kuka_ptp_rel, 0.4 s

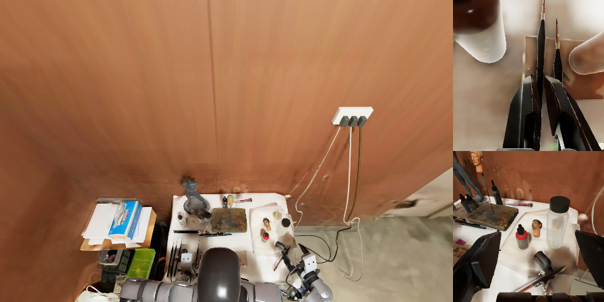R joints 15 -15 -70 -38 23 47 79, 171 -281 184, 90 37 -25, 37 -93 -6, 80. L joints -21 84 -95 -44 -68 -30 53, 150 146 14, 63 -15 -76, 1 -98 20, 9. Camera -54 -10 1087, 65 1 -76, 1 -100 0

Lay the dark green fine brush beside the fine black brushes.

L: PTP_REL {A1 -0.50, A2 12.84, A3 -1.60, A4 -3.49, A5 -2.54, A6 -0.78, A7 -16.96}
L: GRIP(9.7)
